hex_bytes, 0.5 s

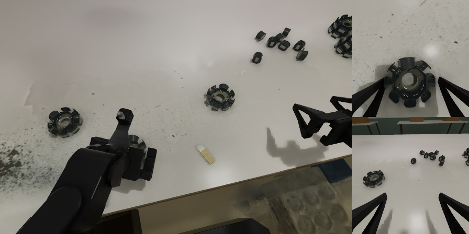R 333 348 225, -20 38 90, 98 0 22, 99. L -111 440 134, 9 90 42, 98 0 -21, 100. Camera 460, 1 88 48, 100 -1 0

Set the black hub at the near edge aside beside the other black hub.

80080080080080080002B7D980E8127F87E98084C1
